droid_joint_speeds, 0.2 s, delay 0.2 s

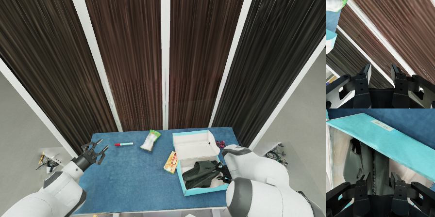R joints 7 -1 -27 -155 54 143 -57, 387 -322 106, 20 45 -87, -78 -46 -42, 38. L joints 14 -24 29 -162 -94 109 -41, 434 342 356, 83 -56 -2, 43 61 67, 38. Camera -42 -16 1154, 69 3 -73, 3 -100 -2

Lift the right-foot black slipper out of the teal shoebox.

[0.04, 0.10, 0.04, 0.03, 0.21, 0.05, -0.12, 0.56, 0.00, 0.00, 0.00, 0.00, 0.00, 0.00, 0.00, 0.55]
